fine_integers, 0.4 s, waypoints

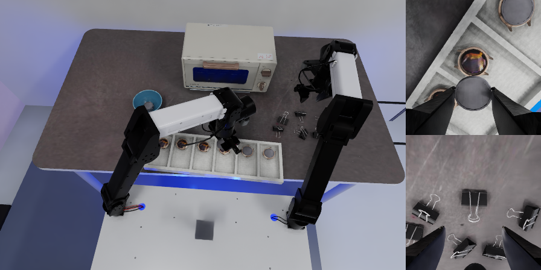R 432 -377 104, 1 0 -100, 16 -99 0, 58. L 232 -45 86, 2 -3 -100, -84 -55 0, 38. Camera -175 11 857, 49 2 -87, 6 -100 2
43206,-37733,10447,-31304,-2600,-124,5822,23235,-4490,8564,27511,-14860,479,3762

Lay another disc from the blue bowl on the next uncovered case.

43227,-37762,10463,-31307,-2590,-122,5840,24346,-5860,4976,27480,-14895,465,2574
